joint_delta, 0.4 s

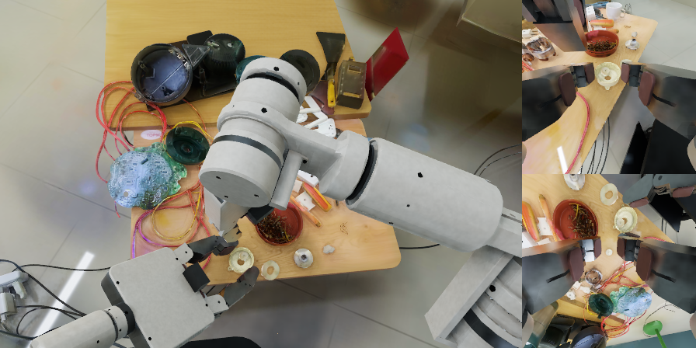R joints 145 -93 18 71 51 -95 32, 465 -143 75, 0 -1 -100, -54 84 0, 41. L joints -74 -96 147 -90 11 35 5, 404 -138 31, 40 -68 -61, -87 -50 0, 59. Torso joints 24. Base. Camera 235 -67 813, 42 -15 -90, -10 -99 12

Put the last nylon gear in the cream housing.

R513408523311468558633501 L500500500500500500500499 B500500501
